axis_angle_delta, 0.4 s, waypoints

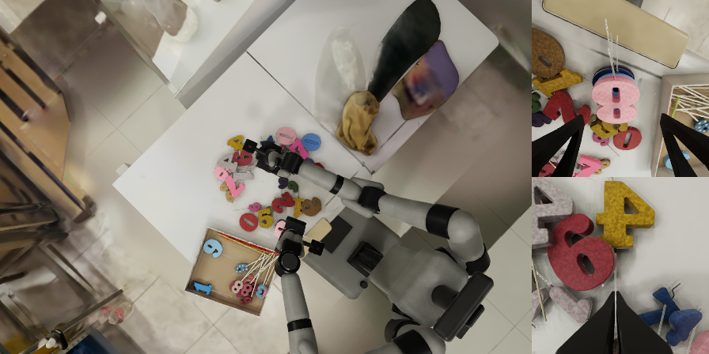R 639 -21 13, 48 14 -87, 26 -97 -1, 1. L 371 140 112, -1 2 -100, -31 95 2, 78. Camera 517 95 1366, 3 -5 -100, -78 -63 0

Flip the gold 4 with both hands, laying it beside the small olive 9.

right position: 0.4 -1.3 0.0; rotation: -0.88 -0.09 -0.47 0.6; gripper: 0.0
left position: 0.0 0.0 0.0; rotation: 0.47 -0.79 0.40 0.1; gripper: 7.9
